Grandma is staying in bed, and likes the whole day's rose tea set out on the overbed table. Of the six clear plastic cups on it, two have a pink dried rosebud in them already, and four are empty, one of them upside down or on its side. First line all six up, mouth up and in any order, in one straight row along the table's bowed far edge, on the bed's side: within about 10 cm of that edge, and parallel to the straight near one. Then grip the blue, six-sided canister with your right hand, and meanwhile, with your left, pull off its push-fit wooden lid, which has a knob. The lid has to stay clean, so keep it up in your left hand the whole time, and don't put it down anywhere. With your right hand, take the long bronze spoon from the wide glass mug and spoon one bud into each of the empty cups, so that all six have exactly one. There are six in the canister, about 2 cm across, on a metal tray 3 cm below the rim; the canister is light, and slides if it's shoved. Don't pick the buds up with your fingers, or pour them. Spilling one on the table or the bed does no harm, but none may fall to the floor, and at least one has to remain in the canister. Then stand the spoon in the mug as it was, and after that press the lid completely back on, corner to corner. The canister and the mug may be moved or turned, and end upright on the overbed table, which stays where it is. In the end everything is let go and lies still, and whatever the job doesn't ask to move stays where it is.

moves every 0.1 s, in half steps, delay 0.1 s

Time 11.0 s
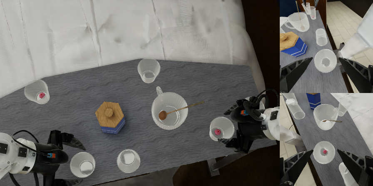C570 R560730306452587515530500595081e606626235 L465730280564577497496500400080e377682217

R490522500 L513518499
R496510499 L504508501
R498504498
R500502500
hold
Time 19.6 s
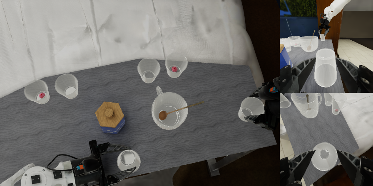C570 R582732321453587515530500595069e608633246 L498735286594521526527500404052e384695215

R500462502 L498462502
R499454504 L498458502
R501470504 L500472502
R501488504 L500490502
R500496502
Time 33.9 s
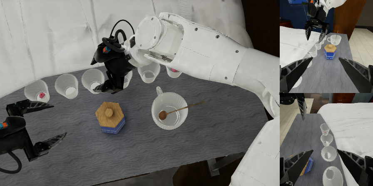C570 R475714334430572494491499600081e582648296 L453708307575552540546501411080e386613236

R589494409498524508500e614526382 L574514516490510518500
R584504416498524508500 L573512514492510517479
R578510423498524508500 L569512513492510517479e531496554
R552524450499516506500 L549510509493508513488e521502537
R526532477499512504500 L535504508497506505500
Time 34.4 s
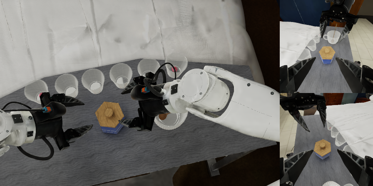C570 R493715314426567507510500600081e603651273 L470711311569566530539500408061e393609248

R510522492 L514504503
R503508495 L504504501
hold
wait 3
R489516502500498500500
R479532504
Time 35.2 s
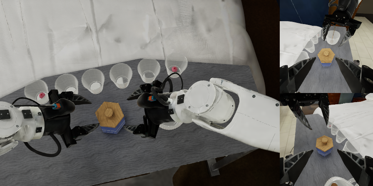C570 R493719314426566509512500599081e604653271 L472712311569567528538500408061e395609251

R467550501500496498500
R459562501498494498500
R457558499498494500500
R459550499
R464542498
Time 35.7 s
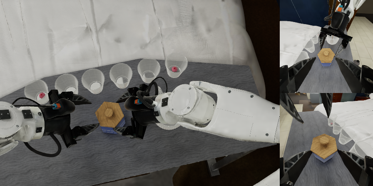C570 R484732315426566508510499600081e598656282 L472712311569567528538500408061e395609251

R466536499
R476526499
R484516499
R492508500
R496504499
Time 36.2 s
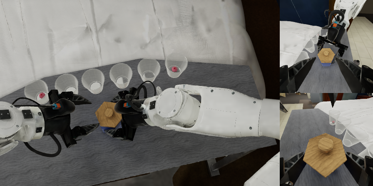C570 R479737315426567507509500600081e593658288 L472712311569567528538500408061e395609251

hold
hold
hold
R500500502500500500479
R500500502500500500479
R500500500500500500488
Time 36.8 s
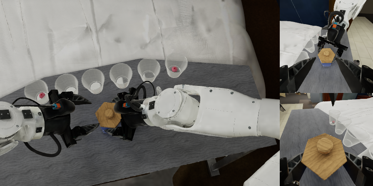C570 R479737315426567507509500600072e593659288 L472712311569567528538500408061e395610252

R500500500500500500489
R500500500500500500489
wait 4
L510510502500500500479
L521522507500500500479
L537536510500500500488
L546544512
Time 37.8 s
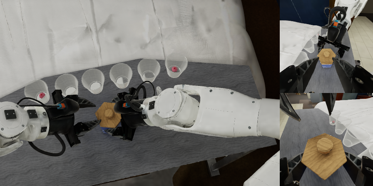C570 R479737315426567507509500600072e593659288 L475716313568567529539501408040e397612256

L543540509
L535532508
L523520507
L516512503e499518514
L505504503500500498460e495512505
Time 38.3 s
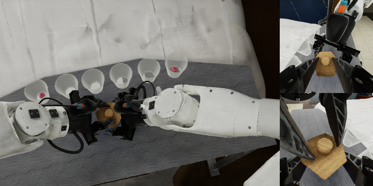C570 R479737315426567507509500600072e593659288 L483723315568567529538500408040e401617266

L502500500500500498460
L500500500500500500474
L500500500500500500477
L500500500500500500477
L500500500500500500477
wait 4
L500494500
L500488500
L498472500
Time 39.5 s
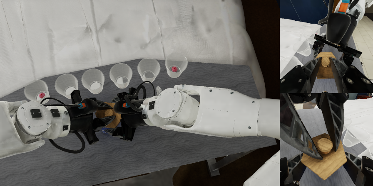C570 R478737315426567507509500600072e593659288 L483723315568567529539500408024e400617265

L498458500
L483460494
L466468486
L473484490
L490494498
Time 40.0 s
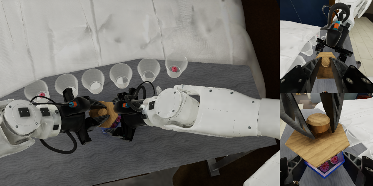C570 R478737315426567507509500600072e593659288 L479715314568567529539500408024e398613259

hold
hold
R500500500500500500514 L477496491
R500500500500500500510 L457492482500496500490
R500498500500500500507 L424484473500490500490
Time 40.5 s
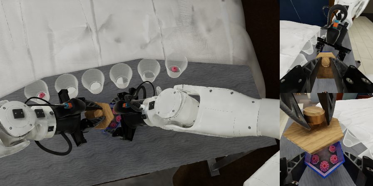C570 R479738315426567507509500600080e593658288 L474715312568567530540500408024e394612252

L404480463500490500490
R515476499 L392480462500490500490e440508380
R531454497 L392478462500490498490e448514374
R559424501500500498500 L395476467502488498490
R580406501501500496500 L393478466502488500490
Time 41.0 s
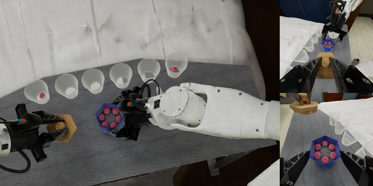C570 R485730313427568504508502600081e598655281 L448710302565567534547500412024e385612228

R595408515505498489500 L397478465500488498490
R606420519505494479500 L397480467502488500490e511490421
R613432527504492472460 L423486477502490502490e510494445
R616444529504490470460 L452488487502492500490
R622466531505490468463 L477494493
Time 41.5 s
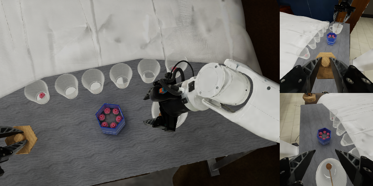C570 R513712316443582499499500600048e607650265 L427706294563567540554500416024e386609211

R625482527503490468482 L490498500
R624498525502492470493
R620508524502492470500
R586508517501494478500
R553504512501496488500
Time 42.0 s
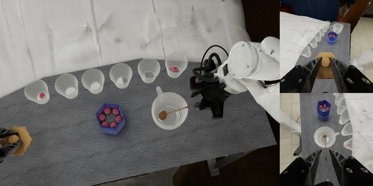C570 R543712321467594497490500600031e608650260 L426706294562567540554500416024e387608210

R523502505
R508500502
hold
hold
R496512501500498498500
R492524500501496496500
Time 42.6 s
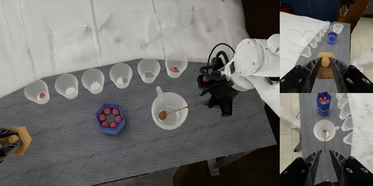C570 R546713322469595497489499599031e608650260 L426706294562567540554500416024e387608210

R486538497499496496490
R483546494499496496490
R487538493498498498494
R491524494
R495512497
